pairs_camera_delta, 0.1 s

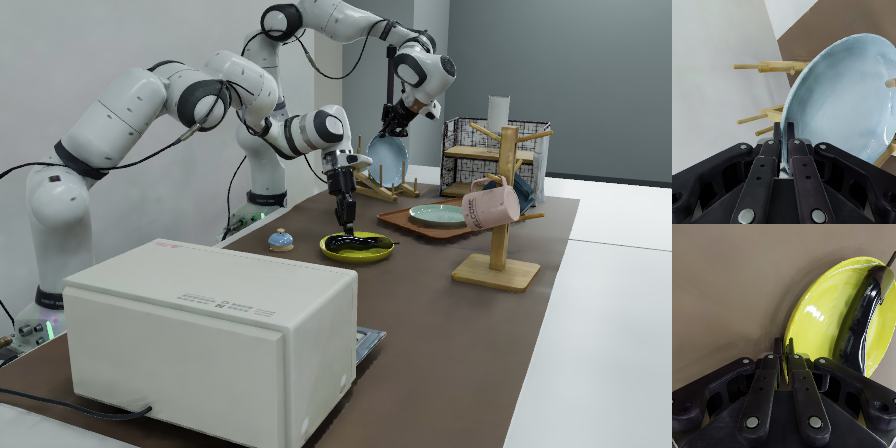R 34 28 1665, 14 98 -17, 23 -20 -95, 7. L 153 -294 2080, -50 47 73, 43 87 -26, 8. Camera 537, 0 -95 -30

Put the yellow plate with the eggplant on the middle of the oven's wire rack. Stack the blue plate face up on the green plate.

R: position x=-6 y=+3 z=-3 rotation rx=+0.4 ry=-0.2 rz=+0.4 grip=-3 | L: position x=-2 y=+1 z=+0 rotation rx=-0.5 ry=-0.2 rz=-1.4 grip=-3
